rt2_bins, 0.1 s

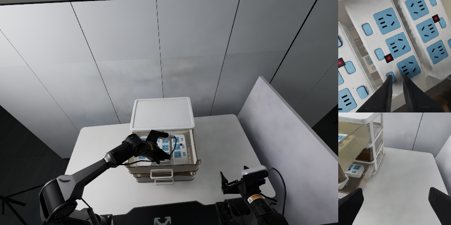R 108 -304 267, 89 5 -46, 11 -99 9, 100. L 229 4 240, 25 -32 -91, -45 -87 19, 16. Camera -118 -29 920, 67 -4 -74, -9 -100 -3

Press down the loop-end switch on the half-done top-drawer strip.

0 128 128 128 128 128 128 0 128 129 137 123 125 128 218
